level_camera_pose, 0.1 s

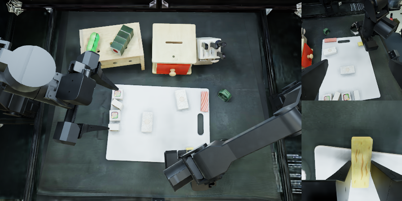R 138 736 -7, 3 100 1, -100 3 -6, 22. L -93 450 104, 75 65 -14, -18 -1 -98, 86. Camera 760, 0 97 26, 100 0 0
R534684248503600501400503494022 L477613276575565486482499402086

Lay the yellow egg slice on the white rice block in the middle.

R534681248503600501400503494016
